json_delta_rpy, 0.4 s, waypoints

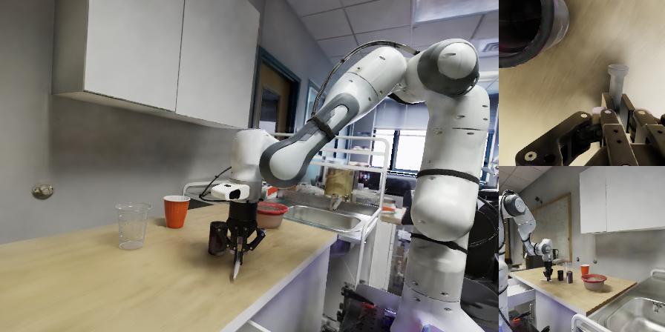R 432 213 174, 0 -1 -100, -87 -50 0, 13. Camera 85 741 464, 54 -84 -6, -83 -54 9

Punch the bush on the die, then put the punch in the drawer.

{"arm": {"position": {"x": 31.6, "y": -44.8, "z": 102.2}, "rotation": {"roll": -24.9, "pitch": -13.5, "yaw": 3.0}, "grip": 0.00}}
